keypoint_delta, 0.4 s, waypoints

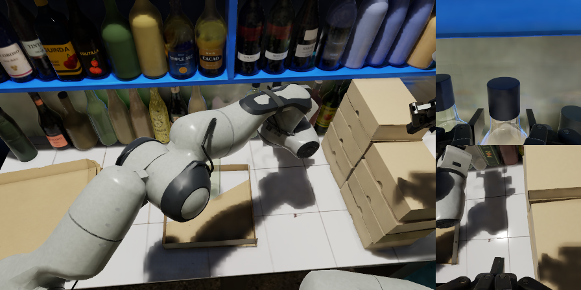R 432 481 448, -14 94 30, 99 14 2, 0. L 213 712 860, -10 18 98, 99 0 10, 49. Camera 962, 0 77 64, 100 0 0

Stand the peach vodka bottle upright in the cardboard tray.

R500500500496499500505501500 L502497498450499495546499505
